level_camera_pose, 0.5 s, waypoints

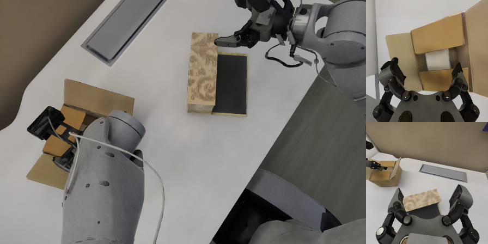R 92 462 333, -90 30 33, 34 -2 94, 121. L -270 619 64, -62 79 6, 44 27 86, 120. Camera 771, 1 98 20, 100 -1 0
R523616333410530533534498594121 L433655266438579506544527586120

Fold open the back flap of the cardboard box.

L421661271431572505548541577121
